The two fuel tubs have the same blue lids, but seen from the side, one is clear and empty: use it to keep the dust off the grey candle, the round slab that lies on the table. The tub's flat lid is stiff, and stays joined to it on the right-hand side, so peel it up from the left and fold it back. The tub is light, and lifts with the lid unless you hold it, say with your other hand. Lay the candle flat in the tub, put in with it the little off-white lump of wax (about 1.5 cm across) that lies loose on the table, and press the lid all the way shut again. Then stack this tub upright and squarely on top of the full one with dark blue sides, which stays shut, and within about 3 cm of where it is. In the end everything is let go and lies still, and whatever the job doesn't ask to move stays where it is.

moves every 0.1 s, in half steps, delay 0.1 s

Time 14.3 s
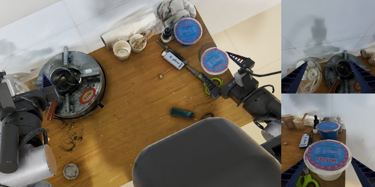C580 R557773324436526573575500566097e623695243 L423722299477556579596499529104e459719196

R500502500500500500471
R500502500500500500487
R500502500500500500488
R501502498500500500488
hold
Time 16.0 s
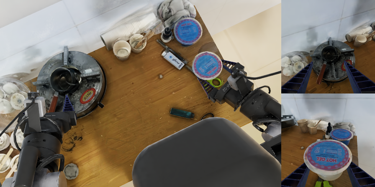C580 R548765318429527565568500574075e627690242 L441732288496558581600500505076e456714174

R446496469502482501490 L552528471499518502484
R439496462501478503490 L560536464497522501491
R459494475501486503490 L540524476498514499500
R460494478502486501490 L537524474498514499485
R446496469502480501490 L550530470497520501485
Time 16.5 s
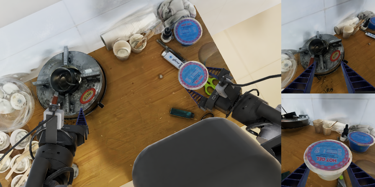C580 R536765310420526554557500582075e626691246 L452738282507558581600501491058e457710164

R439494462502478501490 L557538463496522500491
R459494475500486500490 L538526475496514498500
R459494475500486500490 L538526475496512498484
R446496469502480501490 L550530470497518501484
R437494461501478503490 L559538462496522500491
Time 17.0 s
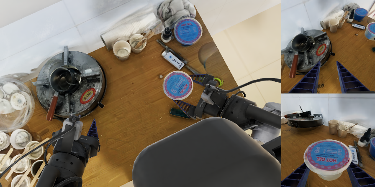C580 R524765301413527541543500590074e625692251 L464745275519560578597501475036e456706157

R461496476501486503490 L539526474498514499500
R461496476502486501490 L539526474498514499484
R449498468502482501490 L549532468497518501484
R437494461499478502490 L557538463496520500491
R459494475499486502490 L538526475496514498500
